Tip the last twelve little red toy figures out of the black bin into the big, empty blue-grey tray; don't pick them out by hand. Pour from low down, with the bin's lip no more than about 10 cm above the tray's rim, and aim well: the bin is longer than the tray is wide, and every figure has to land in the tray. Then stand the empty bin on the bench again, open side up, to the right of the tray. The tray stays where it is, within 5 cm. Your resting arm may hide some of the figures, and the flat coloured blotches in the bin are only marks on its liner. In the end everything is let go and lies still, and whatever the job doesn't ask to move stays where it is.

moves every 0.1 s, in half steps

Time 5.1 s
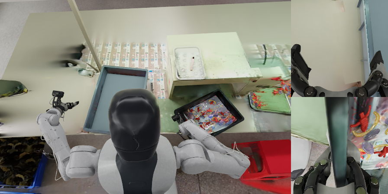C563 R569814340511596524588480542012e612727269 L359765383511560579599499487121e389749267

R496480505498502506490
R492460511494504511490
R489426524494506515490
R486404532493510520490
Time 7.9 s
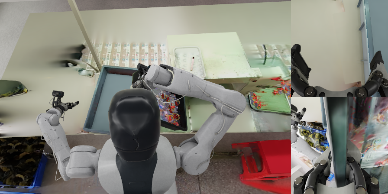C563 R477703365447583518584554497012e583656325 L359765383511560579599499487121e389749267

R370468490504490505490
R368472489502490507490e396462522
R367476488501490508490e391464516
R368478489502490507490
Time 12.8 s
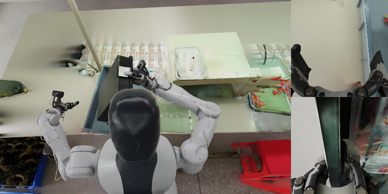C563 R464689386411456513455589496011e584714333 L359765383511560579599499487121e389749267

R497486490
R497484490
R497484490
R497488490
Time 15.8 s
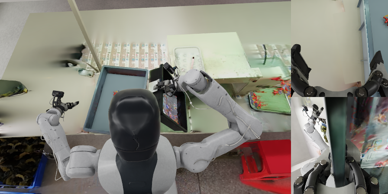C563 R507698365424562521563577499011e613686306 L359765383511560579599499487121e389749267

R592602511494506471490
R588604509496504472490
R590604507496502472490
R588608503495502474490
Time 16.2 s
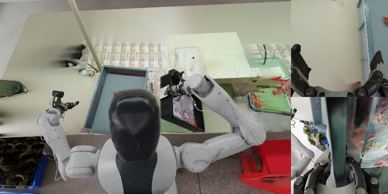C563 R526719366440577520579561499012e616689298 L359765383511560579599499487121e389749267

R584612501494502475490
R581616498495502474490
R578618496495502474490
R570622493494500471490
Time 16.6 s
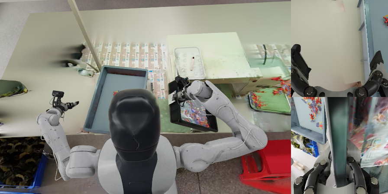C563 R539738367453586520588548500012e618692293 L359765383511560579599499487121e389749267

R566626489494500468490
R556628489494498468490
R550630490497498468490
R539634492498498466490
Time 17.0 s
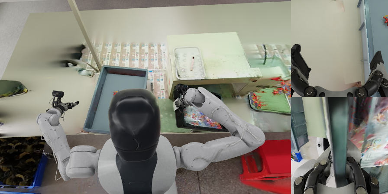C563 R551765366475595518597525502012e617695296 L359765383511560579599499487121e389749267

R530636490498498463490
R518638489496498465490
R513640492498500463490e465550566
R509628492498500466490e462558564
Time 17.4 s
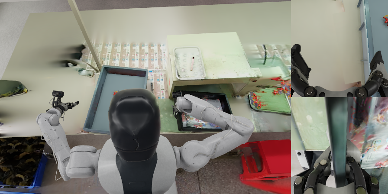C563 R554787366496598519600504503012e613699305 L359765383511560579599499487121e389749267

R500616487497500470490
R501594488499500474490
R504582491498500479490
R506564492499502482490
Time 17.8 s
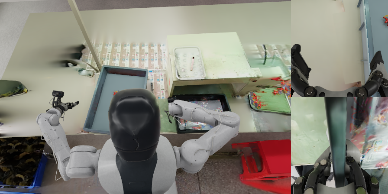C563 R552806366512598519599488504011e605708317 L359765383511560579599499487121e389749267

R509552492499502484490
R510538493500502487490
R512526494500502487490
R513514500501502488490
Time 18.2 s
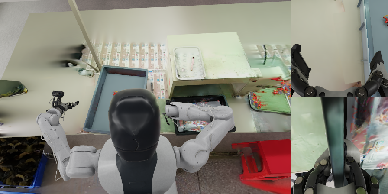C563 R551812364515597517599484503011e599705324 L359765383511560579599499487121e389749267

R519506504501498488490
R520506507503500492490
R518504503502502494490
R518504503502502494490
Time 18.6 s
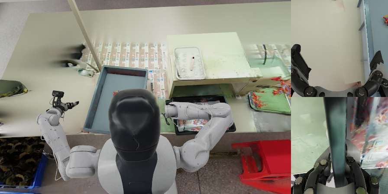C563 R551813364517597517598482504011e597703326 L359765383511560579599499487121e389749267

R518504503502502494490
R516504502502500494490
R514504501
R510504500
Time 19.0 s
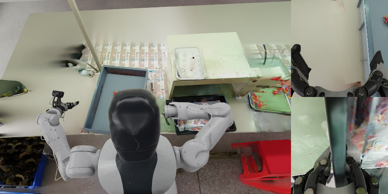C563 R552813365518597518598481504011e597703327 L359765383511560579599499487121e389749267

R508504499
R508504499
R508504499
R508504499501502498533
R507504498501502498533
R502504494498500499526
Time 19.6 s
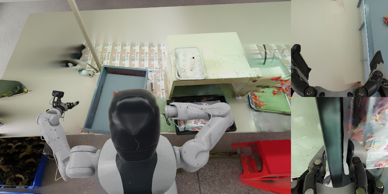C563 R554813365520596518598479503039e597703327 L359765383511560579599499487121e389749267

R497500498499498502508
R494498498
hold
R498500496
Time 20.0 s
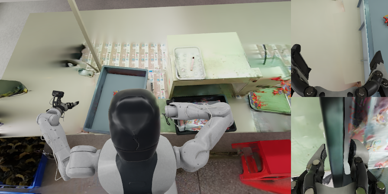C563 R553813365519596518598480503043e596702327 L359765383511560579599499487121e389749267

hold
R496476499
R490452497503500500500
R483420502508498499509e476398525
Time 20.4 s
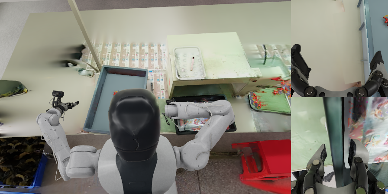C563 R552807363519597518598480502045e596695328 L359765383511560579599499487121e389749267

R480402503511494498509
R478392506516494499515
R480394503517494500510
R485414504516494499514
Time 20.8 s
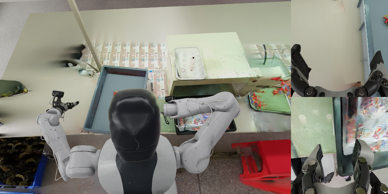C563 R549790362519595525598480503060e592677329 L359765383511560579599499487121e389749267

R488434503513496500510e484432488
R493466502508496499506e486460495
R496486505506496499500
hold
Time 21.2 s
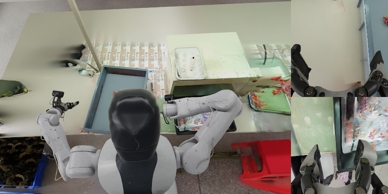C563 R547782363519593531598479503069e590668327 L359765383511560579599499487121e389749267

hold
hold
hold
hold
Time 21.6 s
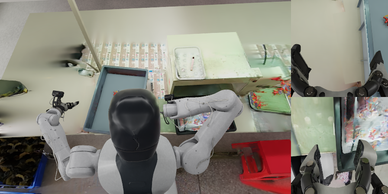C563 R547782363518593532598480503069e590668327 L359765383511560579599499487121e389749267

hold
hold
hold
hold
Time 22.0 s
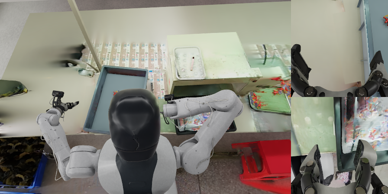C563 R547782363518593532598480503069e590668327 L359765383511560579599499487121e389749267

hold
hold
hold
hold
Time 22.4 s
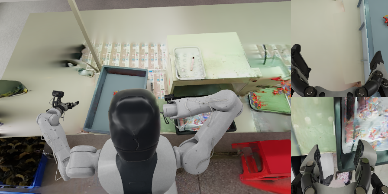C563 R547782363518593532598480503069e590668327 L359765383511560579599499487121e389749267

done
